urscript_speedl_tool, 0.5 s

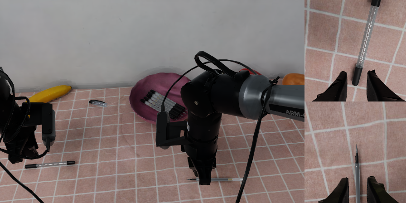R 67 501 288, 1 100 -2, 4 2 100, 17. L -318 492 344, 1 100 1, 27 1 -96, 19. Camera 557, -5 71 70, 100 7 0

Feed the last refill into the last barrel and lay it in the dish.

speedl(in_tool([0.000, 0.000, 0.000, 0.00, 0.00, 0.00]), a=5) # right
rq_move(210) # right
speedl(in_tool([-0.027, 0.000, 0.009, -0.02, -0.02, -0.10]), a=5) # left
rq_move(205) # left
